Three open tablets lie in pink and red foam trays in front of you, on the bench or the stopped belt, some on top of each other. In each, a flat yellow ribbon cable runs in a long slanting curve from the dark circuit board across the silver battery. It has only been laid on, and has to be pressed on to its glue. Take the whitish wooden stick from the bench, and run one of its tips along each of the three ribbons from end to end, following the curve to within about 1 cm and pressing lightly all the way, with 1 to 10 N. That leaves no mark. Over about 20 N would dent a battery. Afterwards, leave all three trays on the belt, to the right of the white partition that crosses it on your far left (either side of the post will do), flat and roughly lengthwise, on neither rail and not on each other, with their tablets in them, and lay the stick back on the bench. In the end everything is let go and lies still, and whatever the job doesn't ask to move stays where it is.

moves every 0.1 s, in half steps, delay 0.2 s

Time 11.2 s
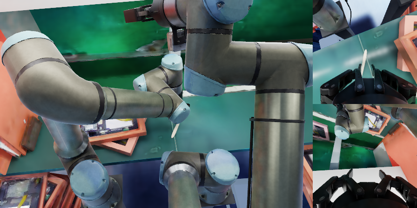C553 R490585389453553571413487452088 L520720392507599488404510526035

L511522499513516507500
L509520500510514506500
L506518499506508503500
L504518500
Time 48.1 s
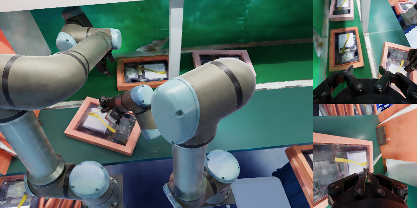C553 R439708395436571531435429529004 L446694444534594497493500400087

R518500479498518496496
R515500482498516496496
R514500481498516496496
R514500476498516496496
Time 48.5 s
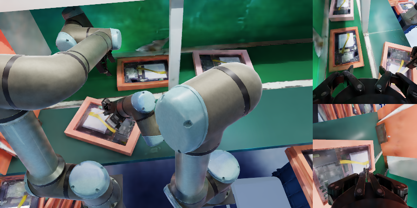C553 R443708391441572537438430536004 L446694444534594497493500400087

R513500477498516496496
R511500478496514497497
R512500475496516497497
R513500477496514497496
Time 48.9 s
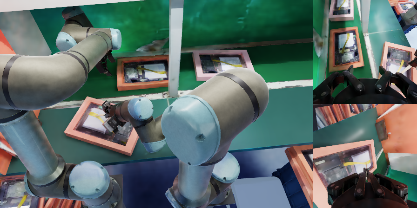C553 R444707388445573541440432542004 L446694444534594497493500400087

R513500477498514496497
R513500474497514495497
R510500476498512496497
R511502478496508497497
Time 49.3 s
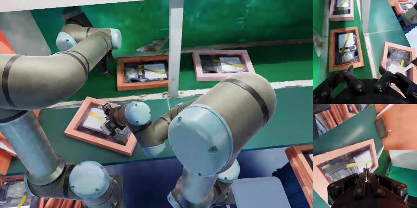C553 R446707385450574545443433548004 L446694444534594497493500400087

R513500477496508497497
R520500471495506496497
R521500472495504496497
R526500477495498496497
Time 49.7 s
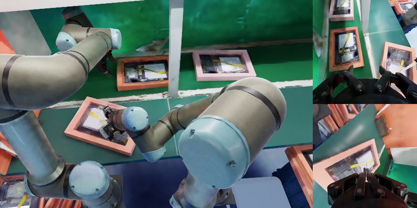C553 R448706381454576547445435552004 L446694444534594497493500400087

R527498478495496496497
R528500480497492495497
R529500482495492496497
R530500484495490496497
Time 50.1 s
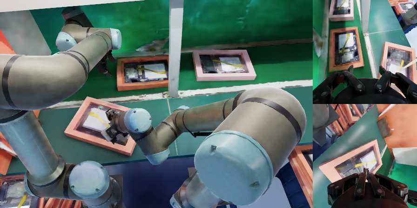C553 R452705377456578544443437553004 L446694444534594497493500400087

R530500484495492496497
R529500482497492495497
R529500482497492495497
R530500484495492496497
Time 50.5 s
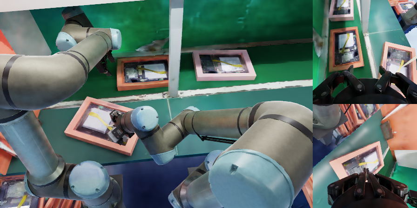C553 R457705374455580540439440551004 L446694444534594497493500400087

R530500484495494496497
R529500482495498496497
R528500480497498495497
R528502480
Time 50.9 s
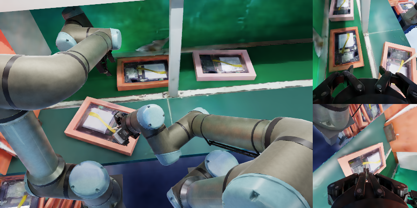C553 R462704371455582537435442550004 L446694444534594497493500400087

R528504480
R519504485
R511490491
R505474497
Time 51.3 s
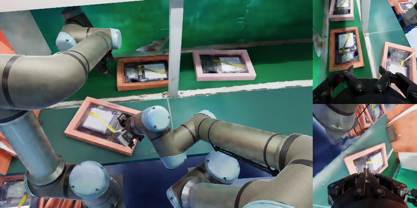C553 R466704368456583536434444550004 L446694444534594497493500400087

R529452502498488501497
R551442506499476503498
R572430511501466506498
R574428510501464506498
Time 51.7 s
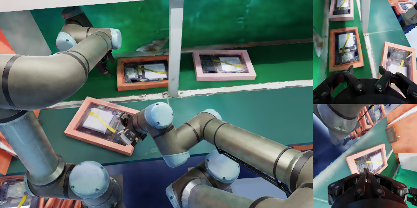C553 R470699367455583533432445548003 L446694444534594497493500400087

R548450508502476504498
R518478504501490502498
hold
hold
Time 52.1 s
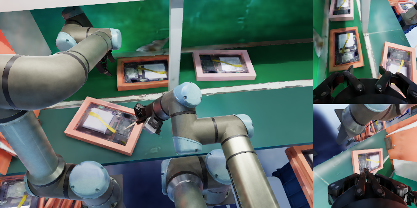C553 R481688368448582524426442534003 L446694444534594497493500400087

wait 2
R507502508499502498498
R524508530493504495498
R549514560484506491498
R575520587474510489498
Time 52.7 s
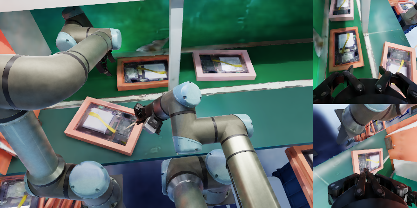C553 R482688369448582524426443535003 L446694444534594497493500400087

R601522600468512492498
R624526605464512497498
R644526599461510503498
R653526587460510511498
